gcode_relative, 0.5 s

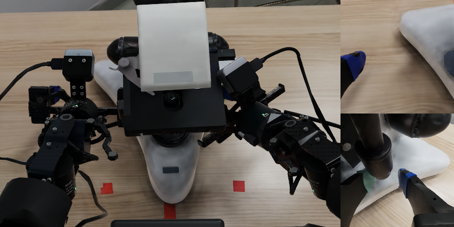R 414 -64 83, 71 53 -46, 60 -80 0, 30. L 438 137 63, 80 -3 -60, -4 -100 -1, 99. Camera -70 9 818, 52 -1 -85, -2 -100 0

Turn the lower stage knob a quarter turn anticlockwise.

T1 G91 G1 X-0.3 Y1.0 Z1.8 A1.0 B0.5 C0.3 S8.3
T2 G91 G1 X-0.2 Y0.3 Z-1.5 A0.0 B-0.4 C0.0 S100.0
